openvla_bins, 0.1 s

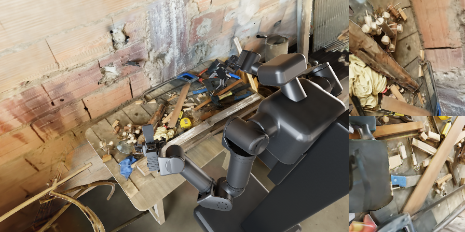R 245 -199 1553, -61 62 49, -34 -76 55, 99. L -121 118 1187, -17 -26 95, 98 -17 13, 107. Camera 1175, 0 -60 -80

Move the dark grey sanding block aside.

142 118 133 129 127 126 212 128 128 128 128 128 128 255
